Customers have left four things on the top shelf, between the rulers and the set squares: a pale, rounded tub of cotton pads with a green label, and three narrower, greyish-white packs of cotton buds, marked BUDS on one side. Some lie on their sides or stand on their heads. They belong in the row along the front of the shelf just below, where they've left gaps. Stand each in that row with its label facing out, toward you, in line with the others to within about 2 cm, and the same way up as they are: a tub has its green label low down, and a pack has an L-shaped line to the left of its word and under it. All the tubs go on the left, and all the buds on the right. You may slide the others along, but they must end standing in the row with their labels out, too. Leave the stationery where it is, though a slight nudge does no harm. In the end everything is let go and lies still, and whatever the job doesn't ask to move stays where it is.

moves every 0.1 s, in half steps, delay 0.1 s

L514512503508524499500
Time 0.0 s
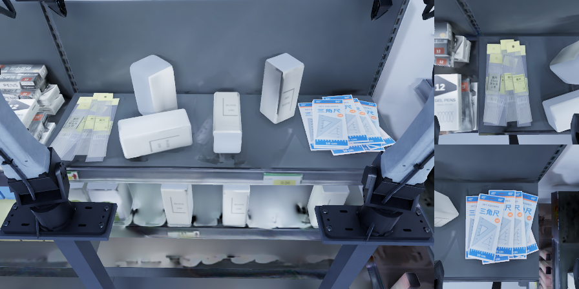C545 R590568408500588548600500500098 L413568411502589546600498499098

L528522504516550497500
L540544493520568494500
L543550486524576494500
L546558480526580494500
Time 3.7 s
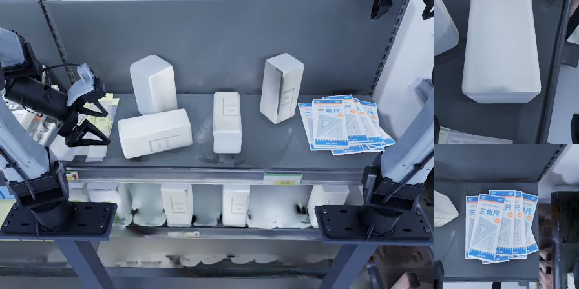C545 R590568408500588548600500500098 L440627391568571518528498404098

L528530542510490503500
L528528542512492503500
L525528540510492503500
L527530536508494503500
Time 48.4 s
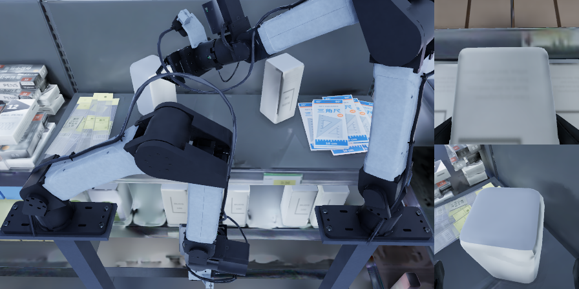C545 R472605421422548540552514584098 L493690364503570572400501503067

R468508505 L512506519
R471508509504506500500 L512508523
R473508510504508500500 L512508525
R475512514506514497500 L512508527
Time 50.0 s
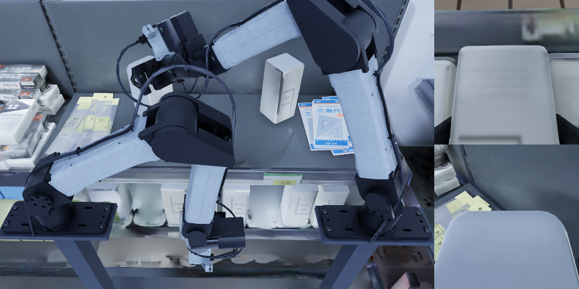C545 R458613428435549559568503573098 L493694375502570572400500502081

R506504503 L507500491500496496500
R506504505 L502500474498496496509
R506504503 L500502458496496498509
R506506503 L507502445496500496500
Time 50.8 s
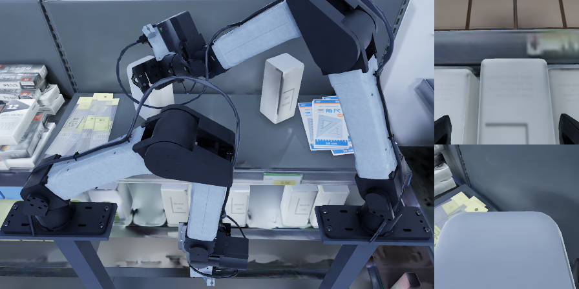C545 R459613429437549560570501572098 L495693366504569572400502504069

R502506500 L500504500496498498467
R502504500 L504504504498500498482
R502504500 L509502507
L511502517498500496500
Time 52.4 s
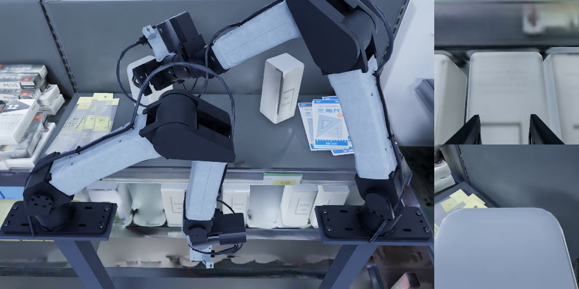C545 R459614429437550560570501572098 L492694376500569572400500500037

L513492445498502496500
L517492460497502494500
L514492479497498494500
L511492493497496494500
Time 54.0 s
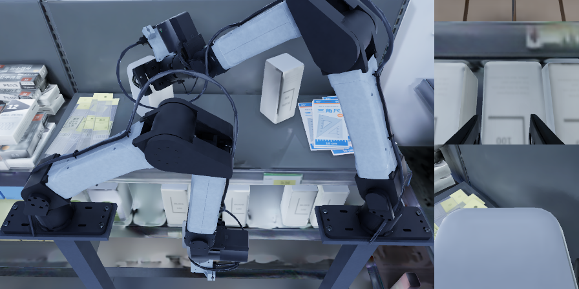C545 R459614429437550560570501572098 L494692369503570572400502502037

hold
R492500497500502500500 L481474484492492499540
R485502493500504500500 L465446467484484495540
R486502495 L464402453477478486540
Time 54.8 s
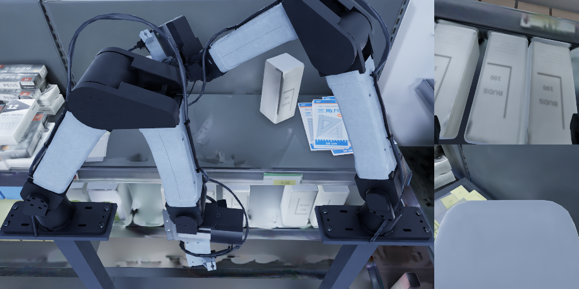C545 R458616428438551560570500572088 L491666359507581559403520485097

R496486504500502504480 L461474471488486499500
R496486504500504504480 L465510489495492508500
R496486504 L470516497499496510500
R496486504 L480516496499498508500
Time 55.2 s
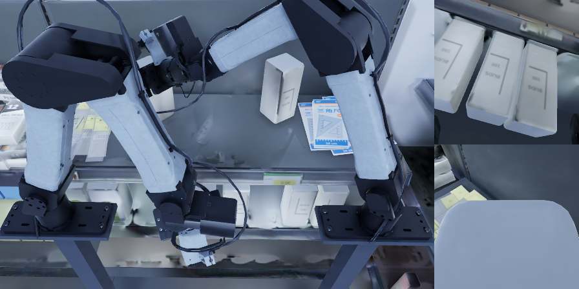C545 R458616428438551560570500572088 L488661356507583555405522479097

R496486504 L484514497501500506500
R496486504 L488512499
R496486504 L492508499
R496488502 L500504498
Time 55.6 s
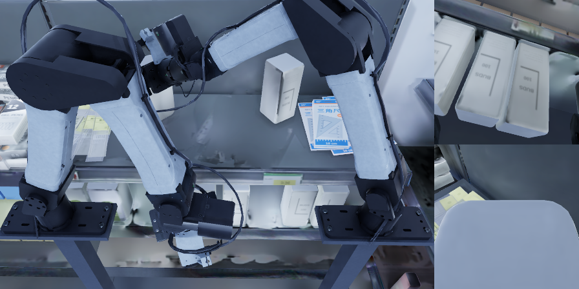C545 R458615428439551561571501571088 L486663356504584555404519478097

R496492500
R498496500
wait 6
R496484496498498502490 L474458478491486493500
R493472493496496502490 L444416455481472488500
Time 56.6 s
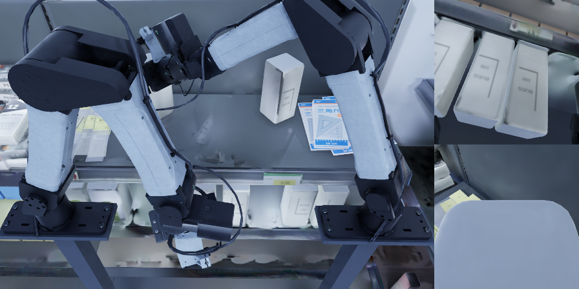C545 R457614429439550561571501570088 L485663355504584554405519477097

R493460491494494504490 L418378437474460482500
R495456484494494504490 L404364432470452480500
R480444474486488519490 L401372442470454480500
R467430465477482534490 L402380454470460482500
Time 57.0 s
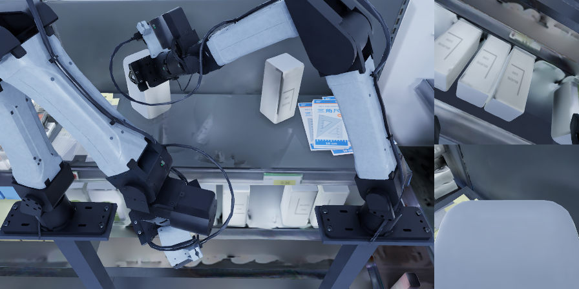C545 R456612428437551559570504571088 L478641343513590542414531460097

R448422450468472551490 L413376469470462478500
R439422441463466559490 L426368476470462474500
R451434446457462560490 L441358485467462469500
R466448457451458558490 L447354490465462467500
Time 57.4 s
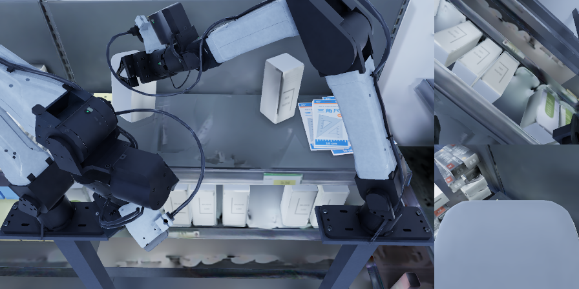C545 R447607421421545542558531576088 L469620337525593529428537442097

R509474485446458547490 L452354500465462465500
R547502514443458535490 L458354504465464465500
R599536526445464517490 L475352508467462463500
R632562521446466505490 L489350511467462461500
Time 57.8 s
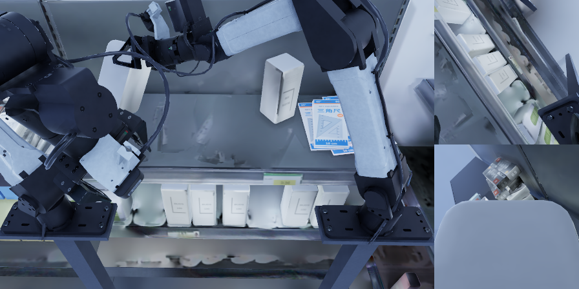C545 R452602425408534520537559572088 L465595337542589517448539424097

R652564493455472490490 L512354523469456463500
R660548470462476481490 L531362535473452464500
R658506450476482474490 L543384563479442470500
R654460441488484473490 L551404576486440475500
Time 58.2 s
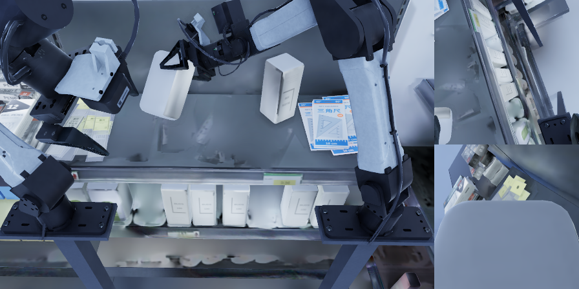C545 R478615431412546509542570558088 L469572342555582517477535409097

R643422436499486470490 L550426596490436481500
R639418430501488468490 L551436608492436483500
R636424420503492460490 L549450622495436484500
R635426416506496453490 L545456633496436482500
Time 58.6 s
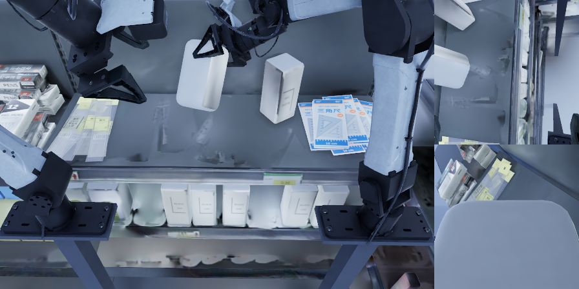C545 R498600426419557511550560562088 L476564360546581535514532406097

R634428402511496445490 L538466641498438482500
R631428390515496441490 L531472646500440482500
R626434383523496436490 L519480647503442484500
R624442379526496434490 L511490648503442486500
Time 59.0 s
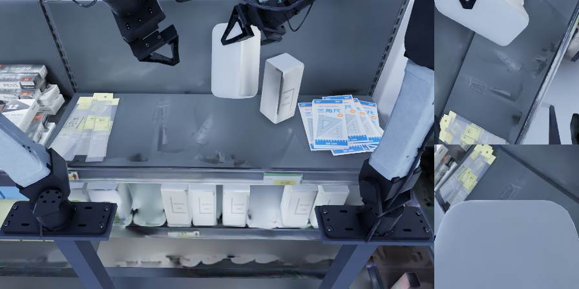C545 R515585416435573521564537568088 L480565384530583547546531417097

R615454392532494433490 L500500643505446488500
R605462409536492433490 L492506641505446490500
R595478442541494434490 L489502625509454489500
R590488468543494434490 L490498615511460489500
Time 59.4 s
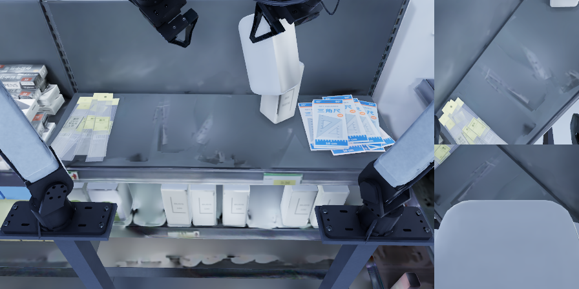C545 R528574404456582538567501574088 L479571405514585550567529432097

R584494493545494434490 L493504587509472491500
R581500507547494434490 L498510566505482494500
R574504516547496434490 L502512548504490496500
R568502526549496434490 L503514538504494496500
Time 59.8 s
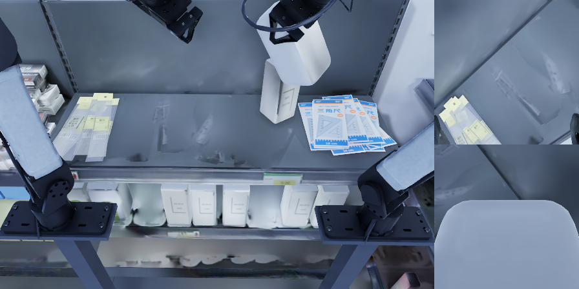C545 R537572404478579556559465573088 L477577415508586550574528439097

R559494537553494435490 L504504528503496494500
R554488544555494437490 L504496520505498494500
R548482544555494437490 L503492514505498494500
R540474547555496437490 L501490512505498494500
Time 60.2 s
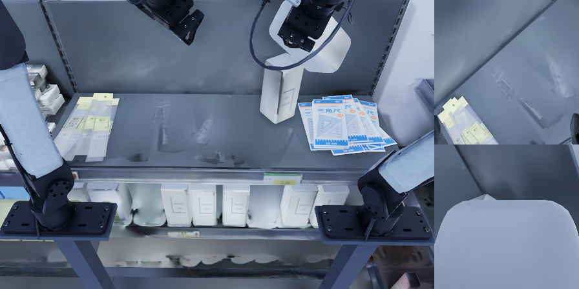C545 R542572409496567574540433563088 L478578417507587550575528440097

R532468545557496437490 L501492512506498496500
R528466544557498437490 L501492512506498496500
R521466538555498439490 L501492510504498496500
R517462535555500441490 L499494506
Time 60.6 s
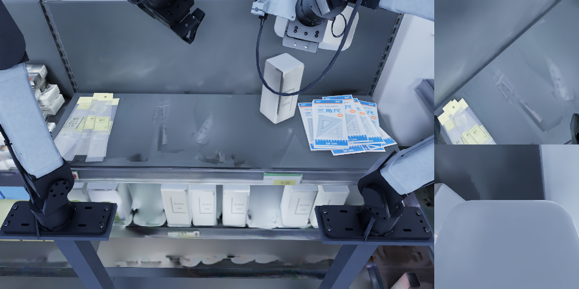C545 R544571415508546588514412545088 L478578418508586551576528441097

R506462528552500445490 L498494504
R500464522548502448490 L500496500
R489470515544502454490
R483478510541502458490
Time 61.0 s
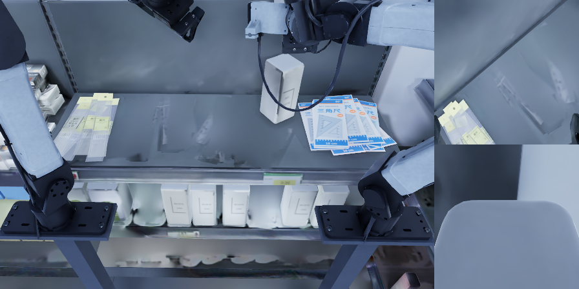C545 R542569419513523597488404524088 L478577419508585551576528441097

R470494505535502463490
R462506501531500467490
R444526497526498474490
R431542492520496478490
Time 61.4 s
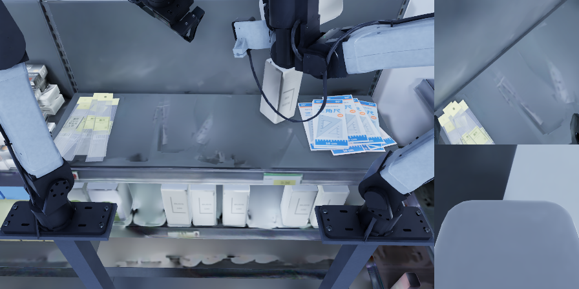C545 R533573420512507599469405510088 L478578419509585551576527441097

R415566487513494483490
R408584484509492487490
R408592476503492494490
R407594470500494498490
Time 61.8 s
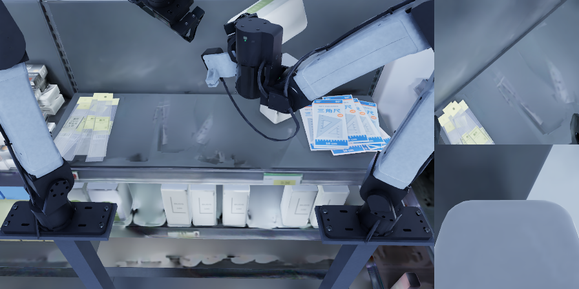C545 R515587418505503600459409505088 L478578419509586551576527441097

R408588460500494502490
R402578456501494508490
R398574455501492512490
R396574453499490514490
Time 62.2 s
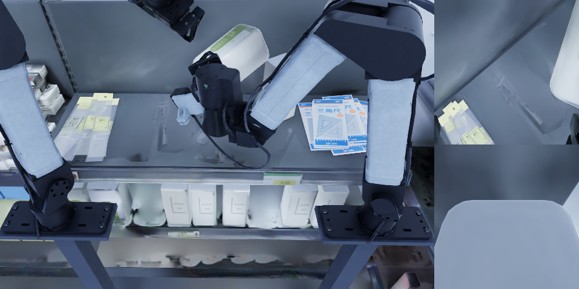C545 R496604411497505600456410503088 L478578419509586551576527441097

R388562461500486522490
R381554466498482526490
R383510488499480540490
R388474506500476550490
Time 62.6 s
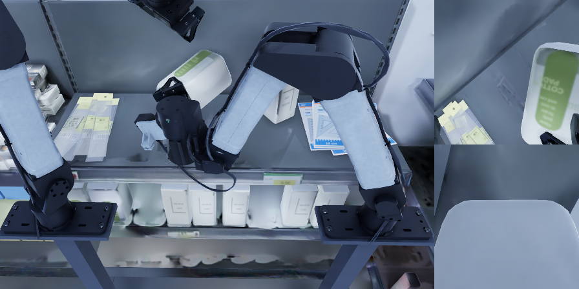C545 R475613405487504599467406500088 L478578419509586551576527441097

R414442523500478552490
R434432530498478548490
R461444531497482538490
R475452532496484528490
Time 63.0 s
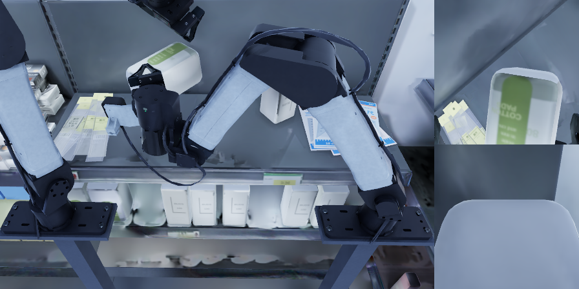C545 R462603408478498597495400497088 L478577419509585551576527441097

R482458528498486520490
R484454521500488518490
R489458513499490514490
R495466508501492510490
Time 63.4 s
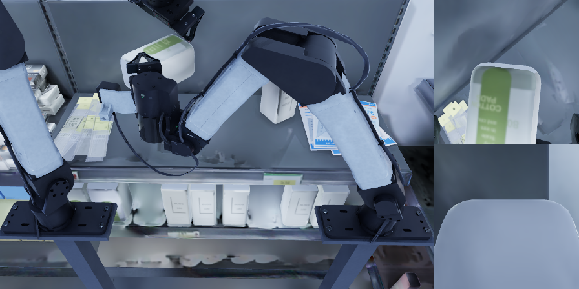C545 R460600411474497597504400498088 L478577419509585551576527441098

R500474504500494504490
R503474506
R504474506
R504474506
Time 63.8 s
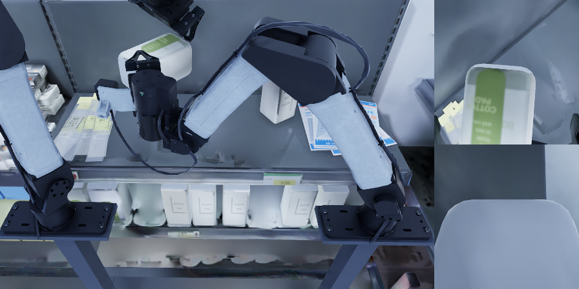C545 R459599411473497596505400498088 L478577419509585551576527441098

R506476505
R504482502
R502494500
R502508498
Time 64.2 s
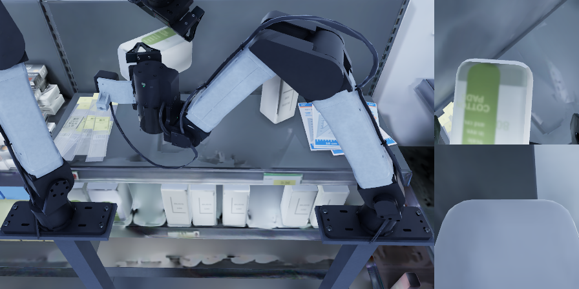C545 R459595412472495596508400498088 L478577419509585551576527441098

R500512498
R502512498
R502510498
R502508500
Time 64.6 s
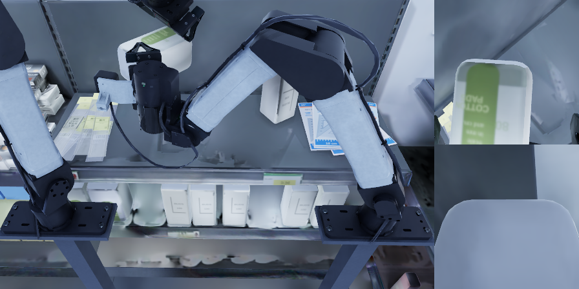C545 R459596412472496596507400498088 L478577419509585551576527441098

R500506500
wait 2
L495506510502498498500
L490516519502496498500
L486522527
L485528531
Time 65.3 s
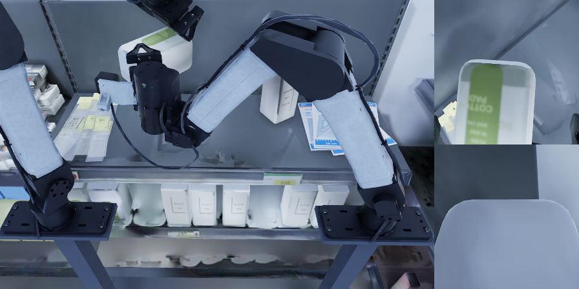C545 R460596412472496596506400498088 L476578420508585552578527443098

L489530535
L491530535
L491532535
L493534535
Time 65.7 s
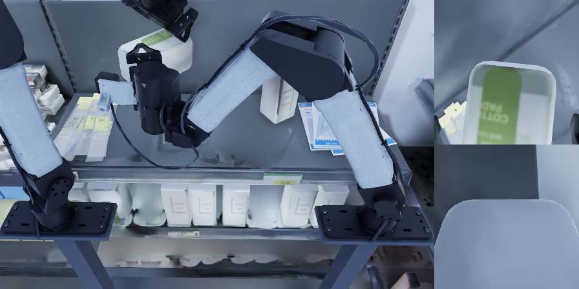C545 R460596412472496596506400498088 L474581424508585552579527445098

L499534532498508498500
L505534532496510496500
L512540523489516489500
L519550516481520484500
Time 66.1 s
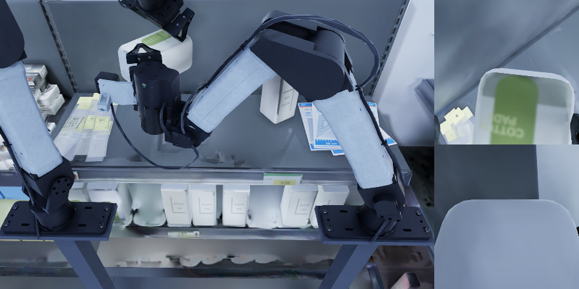C545 R460596412472496596506400498088 L473582427512585552579524443098

L525556510476520482500
L529556506475520484500
L524558500477516490500
L518558498479514494500
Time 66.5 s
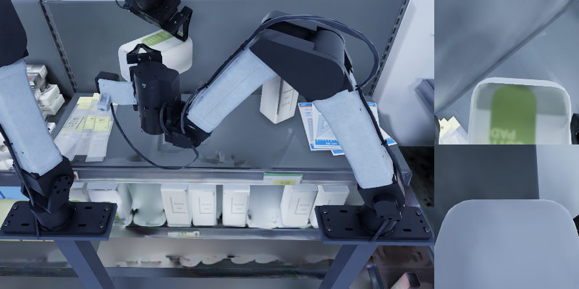C545 R460596412472497596507400499088 L475585429524586545577512437098

L510550499484510499500
L506548499486508503500
L504546500488506505500
L502546500488506505500
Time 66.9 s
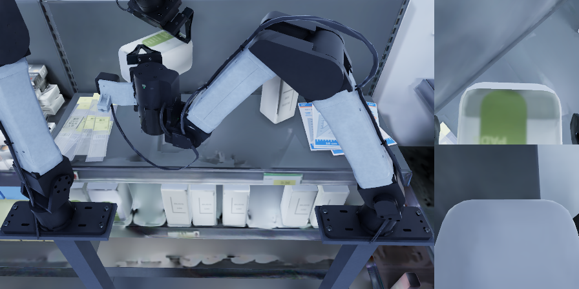C545 R460597412472497596507400498088 L476585428527587542576508435098

L502544502488504505500
L500546500488504505500
R500496498 L500542500491504507500
R498490498 L498536498491504507500
